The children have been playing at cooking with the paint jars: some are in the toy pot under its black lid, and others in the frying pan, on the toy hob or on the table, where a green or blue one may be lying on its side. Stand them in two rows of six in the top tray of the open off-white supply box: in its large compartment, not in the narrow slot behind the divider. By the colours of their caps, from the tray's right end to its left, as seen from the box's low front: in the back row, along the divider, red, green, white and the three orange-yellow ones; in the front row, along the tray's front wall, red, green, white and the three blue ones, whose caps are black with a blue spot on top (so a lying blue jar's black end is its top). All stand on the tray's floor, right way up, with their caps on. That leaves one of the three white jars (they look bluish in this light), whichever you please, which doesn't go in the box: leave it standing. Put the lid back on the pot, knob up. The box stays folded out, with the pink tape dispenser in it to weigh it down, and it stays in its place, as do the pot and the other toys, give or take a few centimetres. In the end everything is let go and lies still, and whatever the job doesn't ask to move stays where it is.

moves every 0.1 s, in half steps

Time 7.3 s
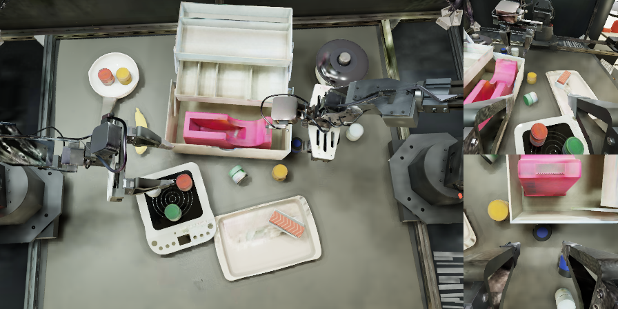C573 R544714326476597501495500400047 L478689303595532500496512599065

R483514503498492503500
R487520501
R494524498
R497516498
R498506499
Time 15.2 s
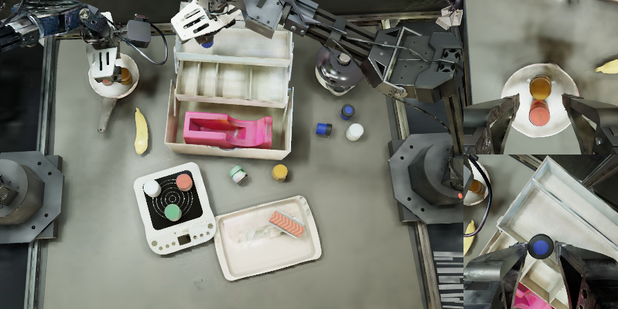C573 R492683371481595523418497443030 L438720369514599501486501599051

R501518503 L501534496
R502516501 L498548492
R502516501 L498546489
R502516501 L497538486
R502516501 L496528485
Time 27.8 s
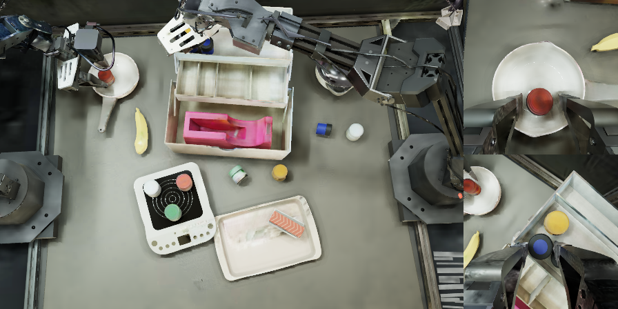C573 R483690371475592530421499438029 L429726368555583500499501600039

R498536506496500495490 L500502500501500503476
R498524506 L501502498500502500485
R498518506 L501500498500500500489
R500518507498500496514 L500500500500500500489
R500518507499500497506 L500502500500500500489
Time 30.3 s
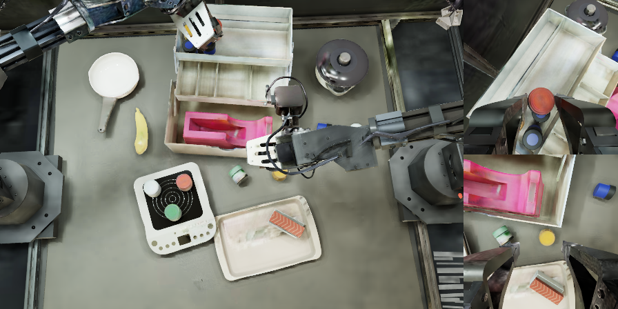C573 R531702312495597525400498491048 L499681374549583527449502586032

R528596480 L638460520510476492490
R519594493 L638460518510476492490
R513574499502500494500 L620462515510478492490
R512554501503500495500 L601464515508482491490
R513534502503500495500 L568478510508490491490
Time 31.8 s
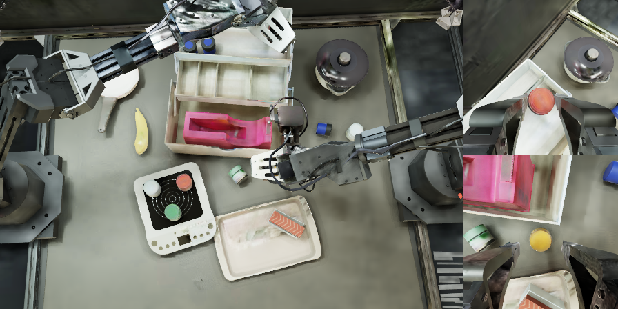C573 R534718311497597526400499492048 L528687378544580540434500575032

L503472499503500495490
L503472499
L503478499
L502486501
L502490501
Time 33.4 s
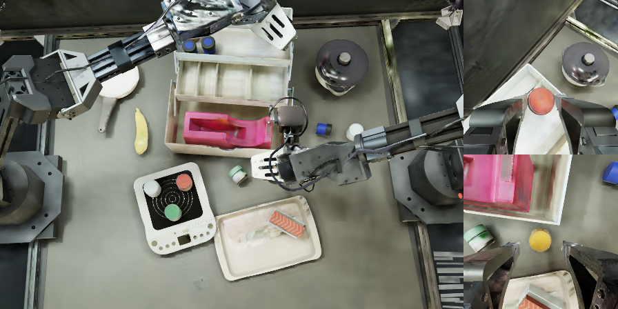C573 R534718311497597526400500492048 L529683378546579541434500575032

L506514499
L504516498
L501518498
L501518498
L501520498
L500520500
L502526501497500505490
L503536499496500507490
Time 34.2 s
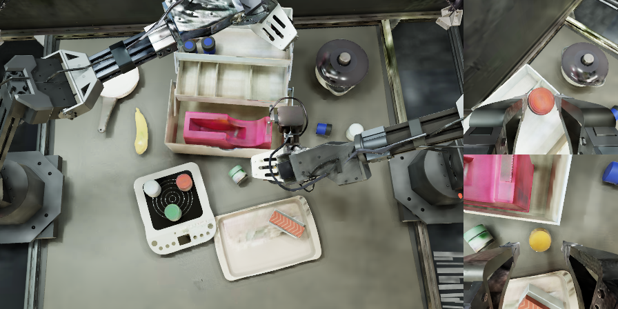C573 R534718311498597526400500492048 L530685378546579540434501575032

L502542501496500507490
L502542504497500508490
R498510499 L501538506497500508490
R498524499 L501532503497500508490
R498536499 L499520502
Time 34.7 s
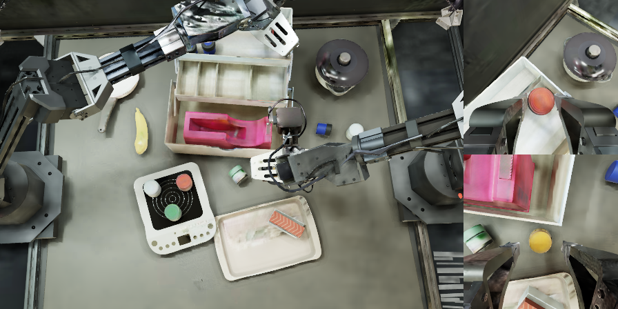C573 R534720311498597526400500491048 L530691378543582538434500575032

R501546498 L499512502
R500538500 L499506502499500502514
R502528501 L499508502499500502505
R500514500 L499508502
R500506500 L500508500
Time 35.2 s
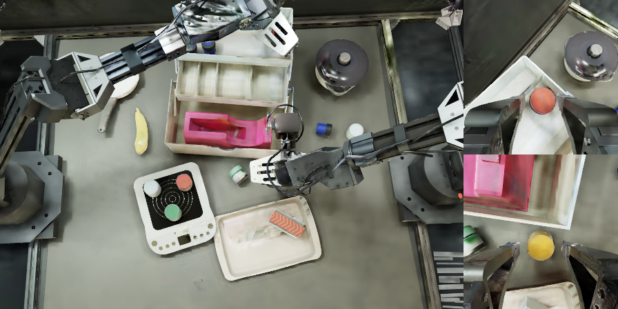C573 R534727310498597526400500490048 L530692379542582538434499575037

L500506500
L500506500
L499506502
L499506502
L497506501
L498504499
L498504499
L498504499
L498504499
L498504499
L498504499
L498504499
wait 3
R500500500501502503500 L502480501501500498500
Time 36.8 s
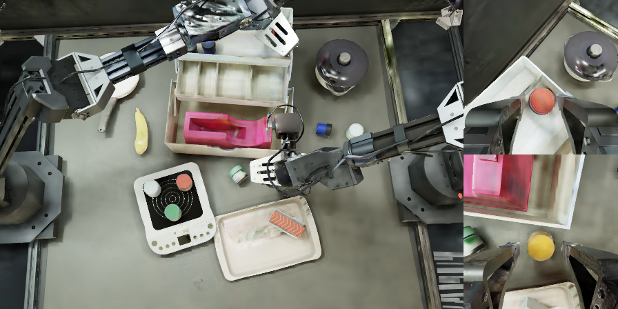C573 R534727310497597526400500492048 L530692379542582538434499575037

L504458501502500497500
R500500500500500500471 L496432492
R501500498500500500471 L489414481502500494500
R501500498500500500482 L469416450503500492500
R500500500500500500488 L454422421504502491500
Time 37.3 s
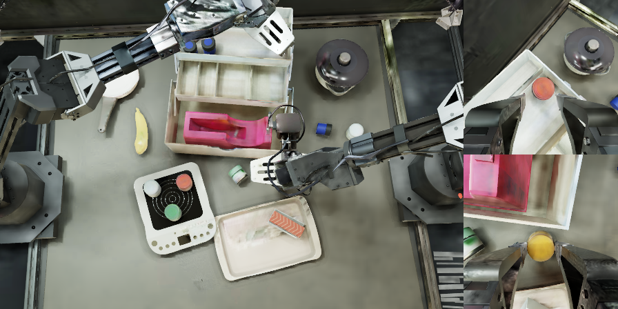C573 R534727310497597526400499492031 L525686374540584537433499575037

R500500500500500500489 L438448388504502493506
R500500500500500500489 L428468374502502497506
R493482500501500503490 L418480371502502497508
R484464499498500506490 L416486374502502497505
R485432497498500506490 L415486375502502497506
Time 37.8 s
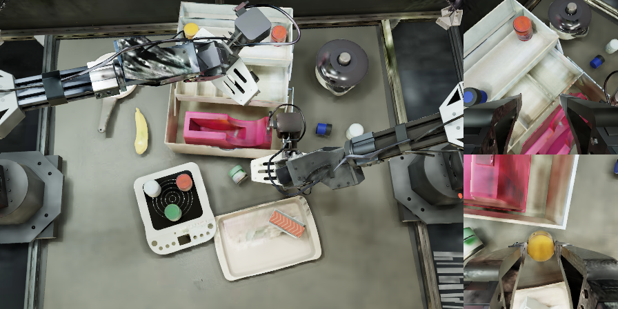C573 R534725311498597526400500493031 L508683347540584537434499575046

R485406497500500507490 L418488375
R491386499 L417500377
R495374497 L417512377
R487368508498496503490 L419538376501502498500
R484368520499494502490 L420560379
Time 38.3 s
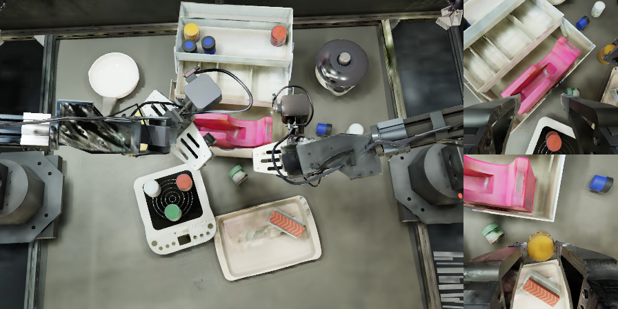C573 R533702311497596526400500490031 L490688318541583537434500575049

R467372557501488503490 L432580397
R451374587501486503490 L444590412
R436396621501482506490 L465586445
R426416636501480506490 L480580469
R420450644503478507490 L493560488
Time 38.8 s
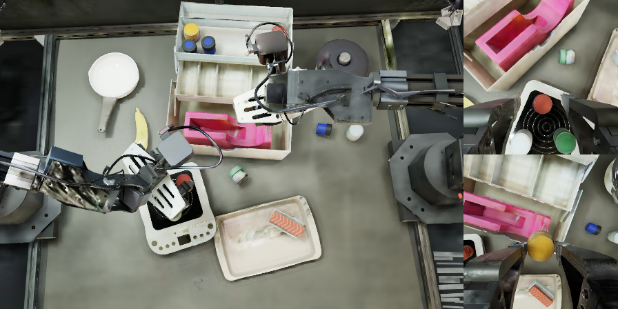C573 R522681331493596526404500473031 L480705303543583537434500575049

R419468646503478507490 L498544496
R419478643503476507490 L501524498
R417480645502476508490 L501514498
R417480645502476508490 L503508499
R420480644503476509490 L503506499
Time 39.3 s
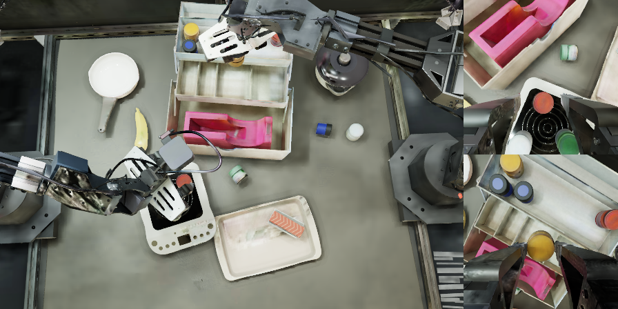C573 R505679361486596525412499453031 L480708303543583537435500576049

R434484627502480508490 L503506499
R445484607502482508490 L500506500
R461496573503488507490 L500504500
R474506545503494507490
R484510523503498507490
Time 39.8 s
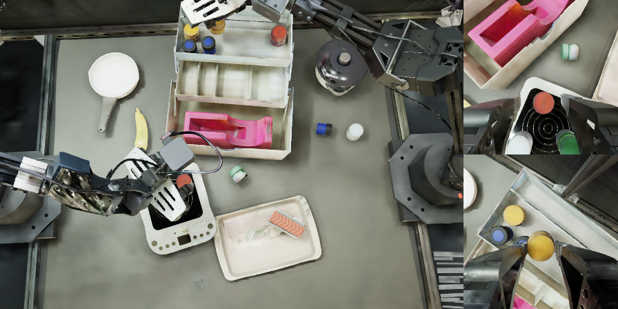C573 R496682378483596524417499444031 L480709303542583537435499576049

R488508514502498508490
R495500511501498506490
R501494510
R502490511
R501490510
R501490510
R501488510
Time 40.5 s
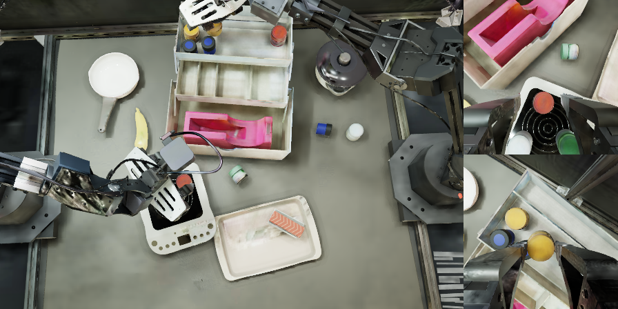C573 R495684379481595523418498443031 L480709303542583537435499576049

R501488510
R498488506
R498488503
R497488501
R497492501
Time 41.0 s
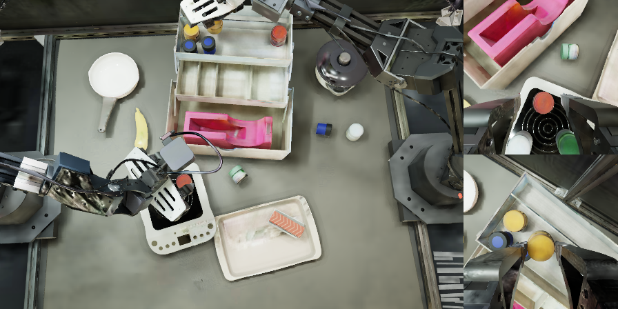C573 R495684380481595524418497443031 L480709303542583537435499576049

R498494499
hold
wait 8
R494506501501482498490
R489516502501462498490
R491514503499470497490
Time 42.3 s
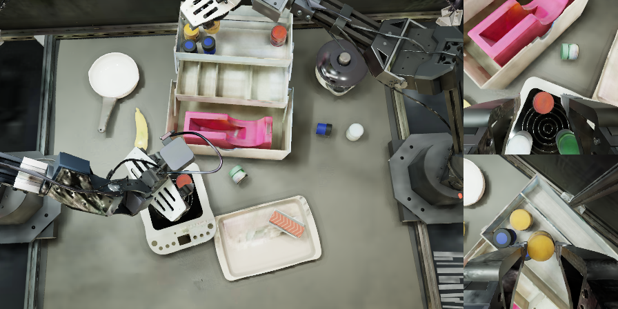C573 R494683379477595522426498432031 L480709303542583537435499576049

R498514506498488499490
R503514507 L501512498497500501500
R501516506 L501524496
R501516506 L502536497
R501516506 L499546497
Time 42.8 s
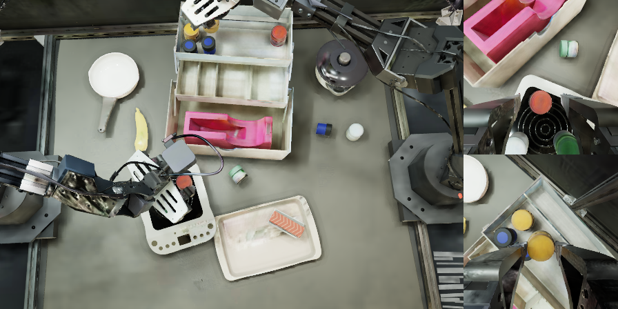C573 R494683380476595521428497430031 L481713302542583536434500575049

R501528506498502496490 L498540499
R499542502497502493490 L498530499
R500550500496500492490 L497518501
R498554499496500492490 L496510502
R499548497496500492490 L494506501
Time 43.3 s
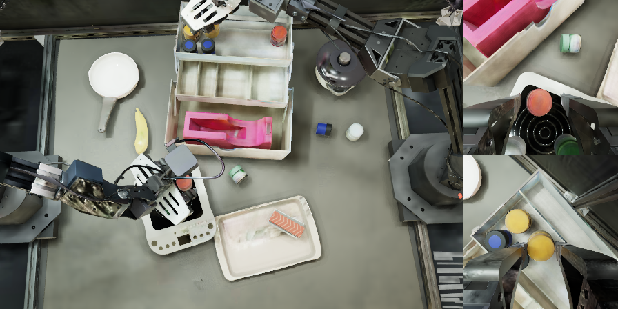C573 R493689380479596520428499430031 L481718302542583536435500576049

R498536499497500493490 L496504502
R501526498 L496504502499502502471
R501518498 L496504502499502502471
R499512497498500499514 L497502501500502500482
R499512497498500499505 L496502502500500500489
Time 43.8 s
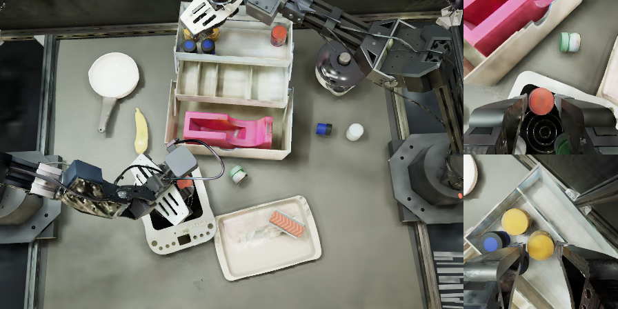C573 R493692380480596519428499430037 L481718302543583536436500577032

R501512498 L497502501500500500489
R501510498 L496502502500498500489
R499488502500502500500 L504482501499498497490
R495464504502502504500 L512464501499500494490
R513440499 L521432512499498494490
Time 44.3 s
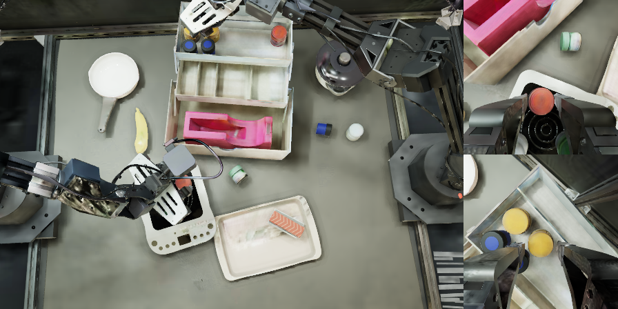C573 R494691380481596518428499430036 L480716302542583535435500576032

R532426492499502502500 L530404523500498493490
R580428481497502498500 L553380555500492493490
R624442473495504497500 L567368579501488491490
R659466467492506494506 L585362607501484491490
R678484465490508493506 L594360621501484491490
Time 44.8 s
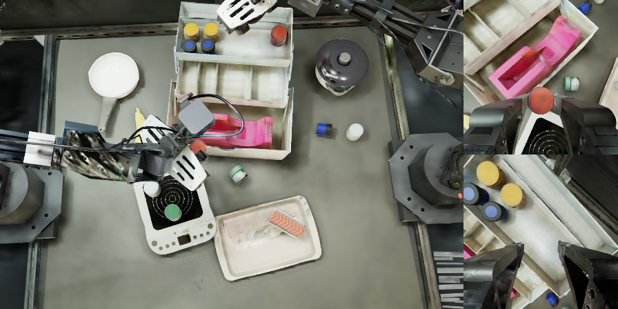C573 R516683375486598514426499433040 L491694317541583539431500572032

R678496468489508491507 L601378630501482491490
R671500471489506491500 L604394632501482491490
R655502481487506491500 L604418632501482491490
R645504489487506491500 L604434632502482489490
R631518502487508491500 L603448630504482491490
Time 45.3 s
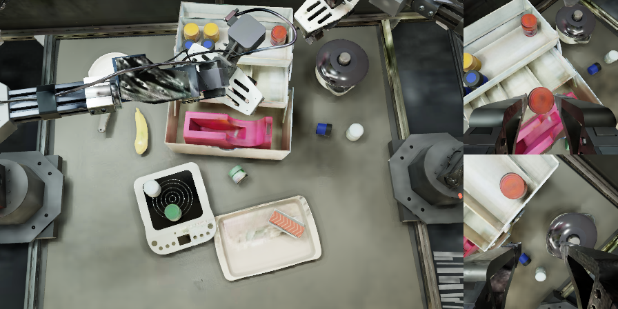C573 R551683371493600506423499436045 L511679346536582545421501562032

R623532508488508489500 L603456630505484489490
R599558511489506491500 L590464611504488491490
R579576512491506492500 L573470595504490491490
R550582507493504496500 L551486561504496491490
R529582503495502497500 L537500535504500491490
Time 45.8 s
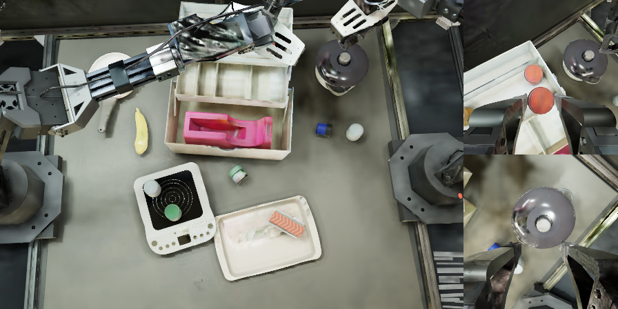C573 R569696374499600501420500440045 L526681367533581548416502555032

R512566501 L523504513504502493490
R504550498 L517500504506504492490
R502530497 L512486501506502492490
R502520497 L508478498504502493490
R502512497 L506470499504500493490
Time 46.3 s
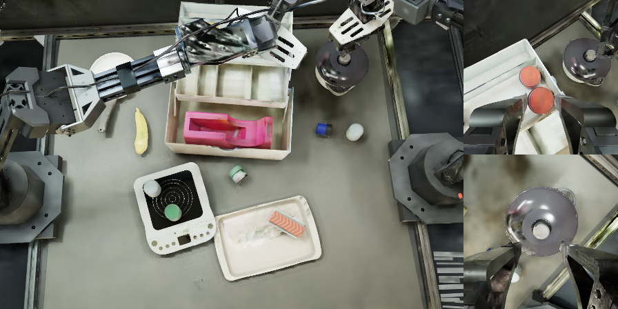C573 R570702374499600501420500440045 L528686368534581548417502556032

R502512497 L506470499504500493490
R502512497 L507470497503502495490
R502512497 L507468500504502493490
R502508497 L506470499502500494490
R501506498 L504472501502500494490
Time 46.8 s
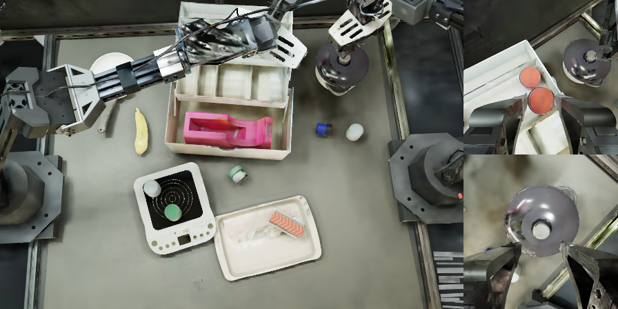C573 R570703374500600500420500439045 L528685368535580548417502555032

R501504498 L504476501
L503480499
L501484498
L501490498
L501494498
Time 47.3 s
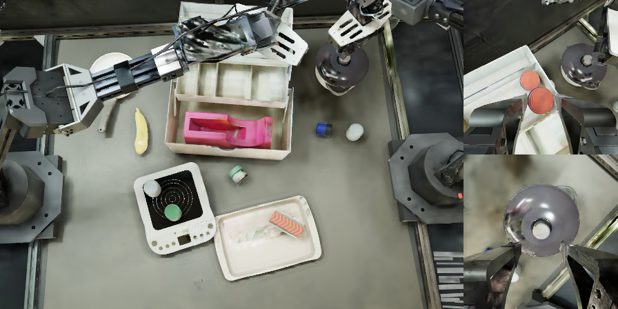C573 R570703374500600499420499440045 L528682368536579549417504555032

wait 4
L498508499499500502490
L498518499
L498516499
L498516499
L497514501
L496516499
R502510501 L497514501
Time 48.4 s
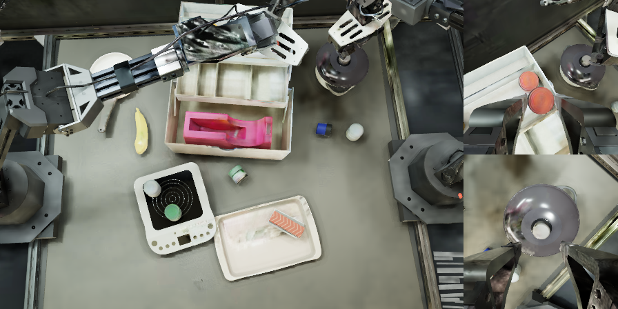C573 R570704374500600499420499440045 L529683368537579549417504556032

R500524500 L496516499
R499540502 L497524501498500506490
R499548502 L499534502497500508490
R501540503 L501546503496500509490
R501530503 L503554502495500511490
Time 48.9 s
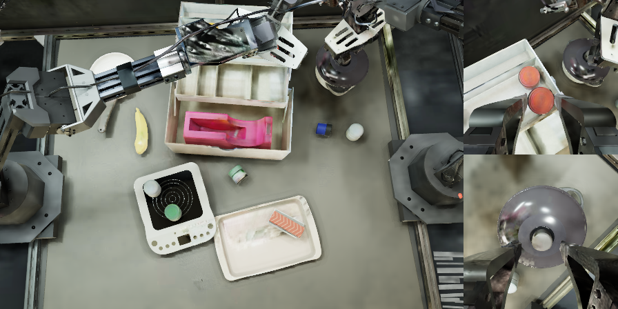C573 R570711374500600499420499439045 L528687368534581548417503555032

R502516501 L505546503496500509490
R500506500 L502538504497500508490
L504524505
L502516504
R502502501502500501468 L502514504499502502514
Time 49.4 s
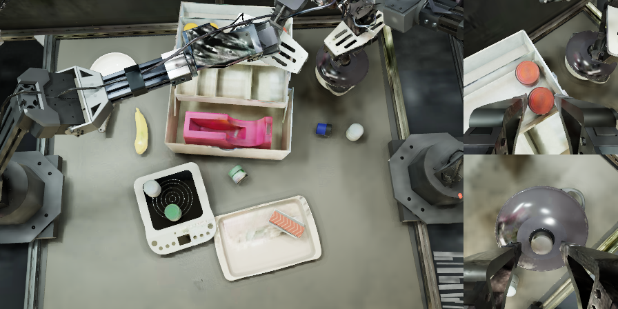C573 R570713374500600499420499439039 L528691368532583546416501555033

R502504501500500500468 L502516504498502503505
R501502503500500500480 L501516506
R501500503500502500488 L501514506
R501500503500502500488 L502490504501500498500
R501500503500500500488 L504468505
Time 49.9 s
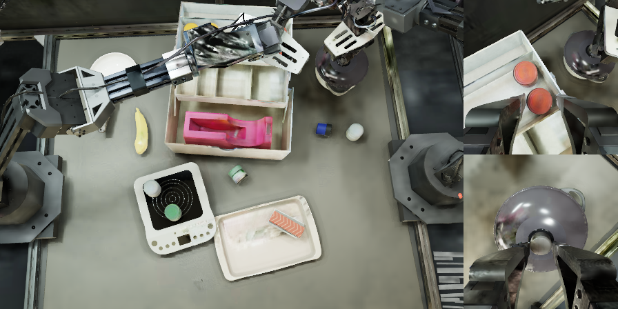C573 R570713374500600499421499439025 L529690368532583546417501556037

R495482504503500502490 L496444492502502497500
R492464504505498503490 L484430477501506498500
R489448481505488503490 L461438443500514500500
R486436457507480504490 L441450412499520502500
R479452416505464503490 L425474375496528502506
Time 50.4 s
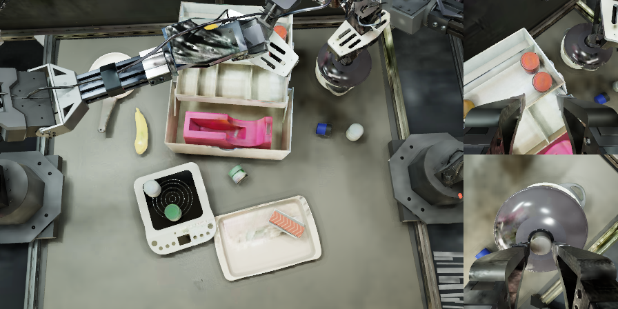C573 R570707370499600501424500434025 L522681359534583543421500562038

R477476381502452501490 L413494357495532504506
R478492360500444500490 L404504352497534505507
R482498355500442500490 L403510353497534505500
R484500352500442500490 L402512355497534505506
R485502353498444499490 L401512357497534505505
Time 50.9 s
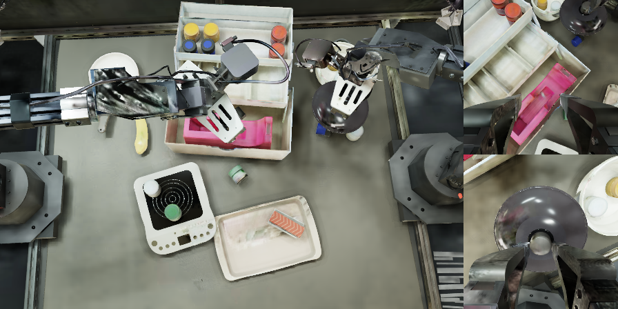C573 R565705340499600500457499410025 L503681328541585532439500579047

R486506356499444497490 L403522358497532505500
R485508357500444500490 L403536358497532508500
R488522378500452500490 L404562359497532508500
R488538396500460500490 L405580362497532508500
R492556432500474500490 L416600381497528508500
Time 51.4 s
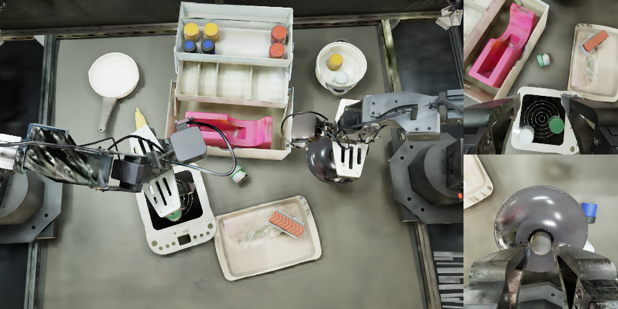C573 R562710314500600499492499400025 L483689296546587519461501592049

R497568457500484500490 L428608399498524506500
R499558480500494500490 L450604435498516506500
R501542488 L467596463501510506500
R503522492 L480576487501504506500
R504510493 L485562497503502507500
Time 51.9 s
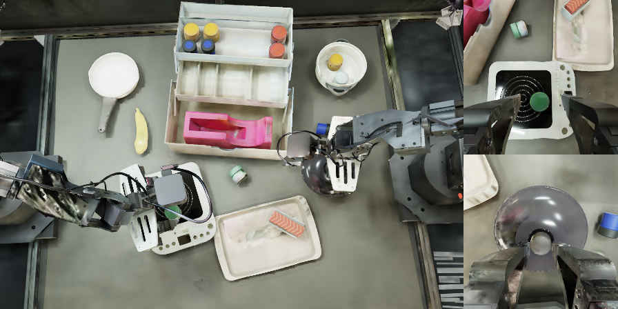C573 R561719311499600499496499400025 L476705285548587513469502595049

R502506494 L488540499503500507500
R502504494 L488530499502500508500
R503504495 L490524501502500508500
R503502495 L489522502501500506500
R501502496 L489522502501500506500
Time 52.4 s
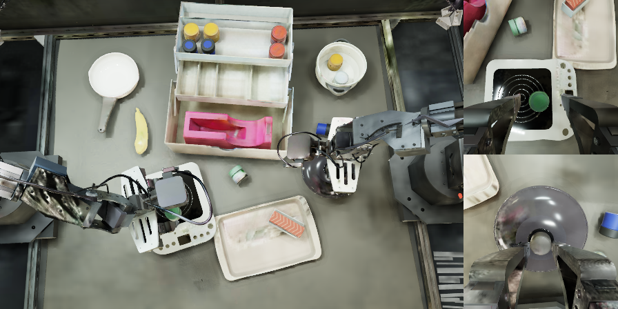C573 R561719310500600499496499400025 L476707285547587514470502595049

R502502497 L489520502501500506500
L492516502
L494510501
L497506501
hold
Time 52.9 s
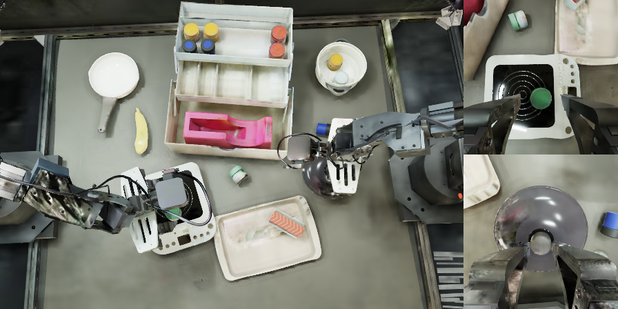C573 R561720310500600499496499400025 L475710285545588514470500595049

hold
hold
R500510500 L500512500
R503520499 L500524500
R504532501 L501534498
R504538501 L503542499
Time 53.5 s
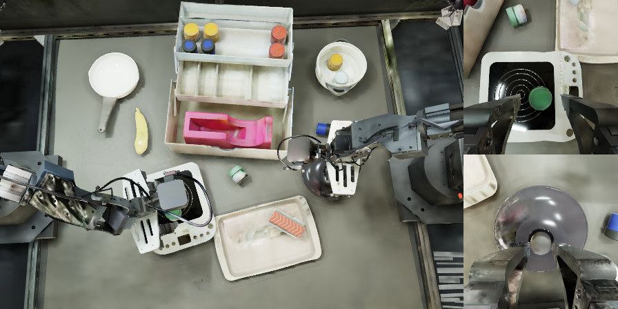C573 R562723310499600499496499400025 L475714284545588514469501595049

R504534501 L500536500
R503526502 L502524501
R501514503 L500512500
R502508501
R503504502501500498517
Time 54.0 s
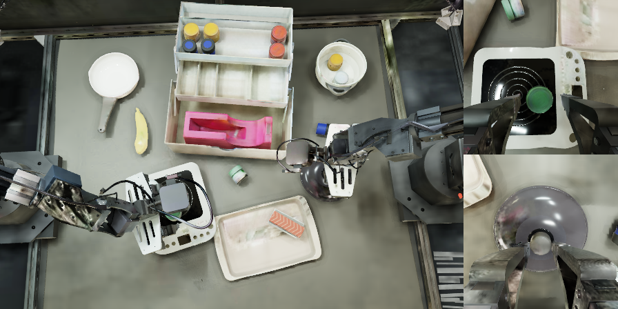C573 R561727310499600499497499400026 L475718284545588514470501595049

R502504501501500498517
R502502501500498500513 L499500502500498500471
L500500500500500500471
L502500501500500500482
L502500501500500500488
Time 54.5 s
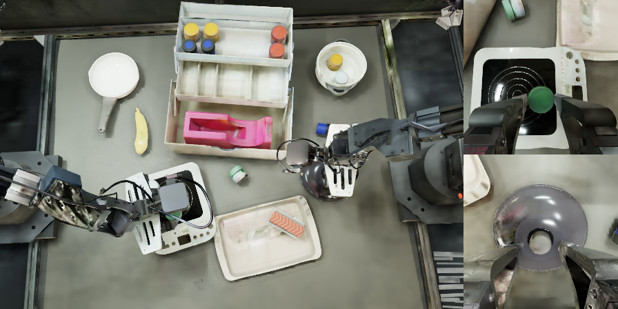C573 R562728310500600500497500400041 L475718284545588514469501595032

R492484502501500503500 L500500500502500501488
R484468502501500506500 L500500500502500501488
R491440511501506506500 L509482501499500497490
R495418521501512506500 L517462504498498496490
R518424546499526504505 L529430529499496494490
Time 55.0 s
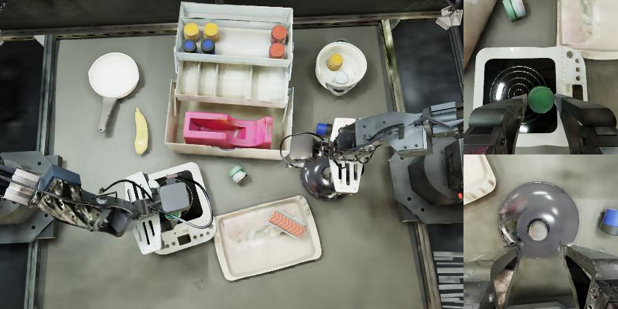C573 R563719312499600500494500400042 L475716285544589514470500595032

R532440567501540503505 L541402554500492493490
R546466589499554502507 L554382596500484493490
R560486598498560499500 L564368620500482493490
R561500589499556497500 L568364639498478492490
R554502574499548497500 L570364643498478492490
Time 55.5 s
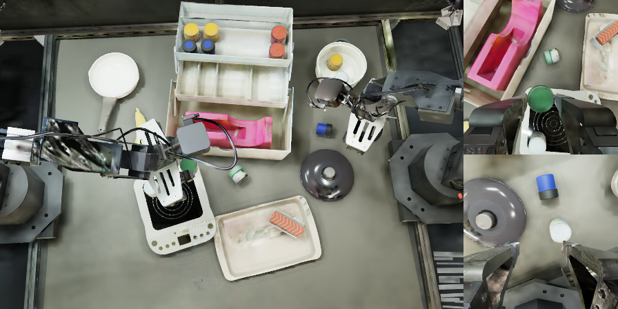C573 R574714330499600500456499410049 L486694308544588520460499592032

R535512548500530500500 L572382644500478493490
R522520529500518500500 L572404644501480496490
R510524514500508500500 L574430644501480496490
R504526505 L576446645502482494490
R502518504 L577458648501482491490
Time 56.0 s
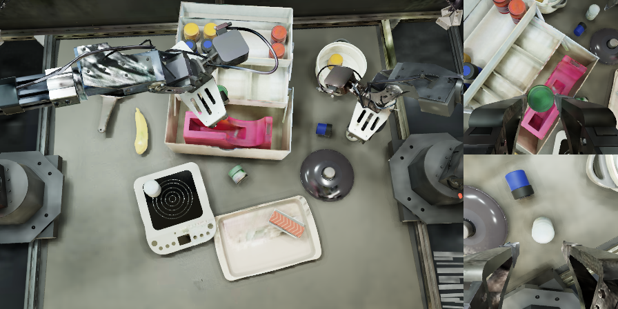C573 R577718335499600500447499415049 L501680339541588526447499585032

R502508504 L577462648501480491490
R502504504 L574462648503480492490
R503504502 L572462647504482491490
R503502502 L562464626504484491490
R502502504 L553468608504488491490
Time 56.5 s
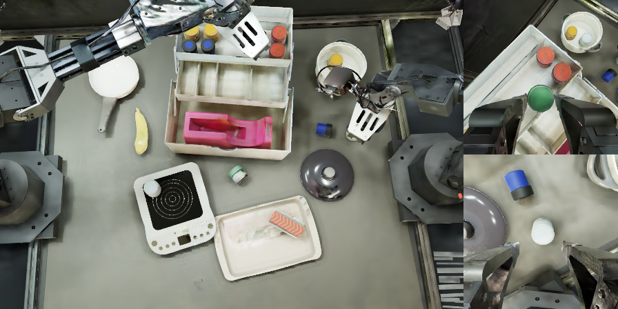C573 R577718335499600500447499415049 L515679370538587531436500576032

L538484569504494493490
L525496541504496493490
L515500520504498493490
L512498508504500493490
L507486504504502493490
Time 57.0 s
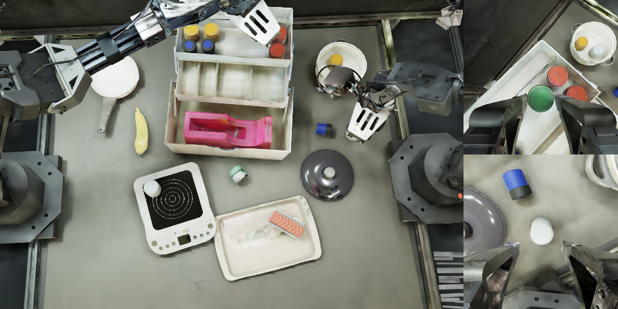C573 R578719335500600500447499415049 L519684377537587533434500575032

L503482502502500494490
L503478499502500494490
L502474501503500495490
L502474501503500495490
L502474501503500495490
L502476501503500495490
L500476500
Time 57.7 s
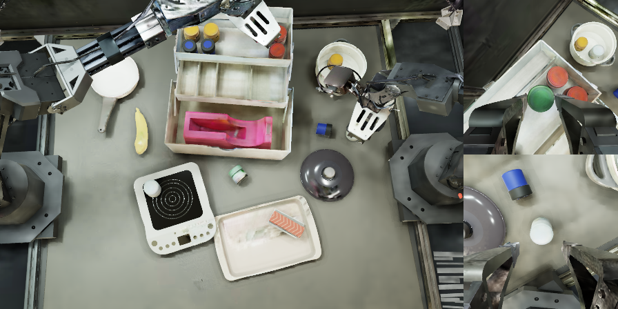C573 R578719335500600500447499415049 L519685377538586533434500575032

L500480500
L498482499
L499488497
L500494500
hold
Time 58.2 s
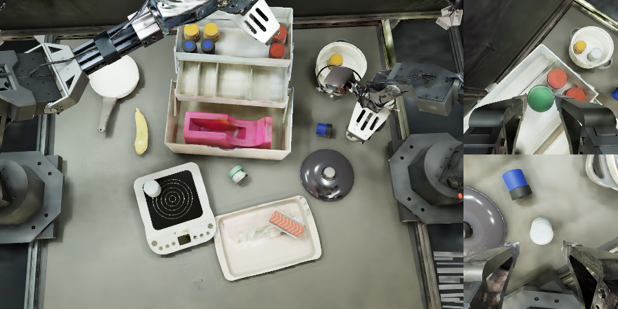C573 R578719335500600500447499415049 L519682377539586534434500575032

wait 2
L499508497
L498516499497500501490
L498514499
L499508497
L499508497
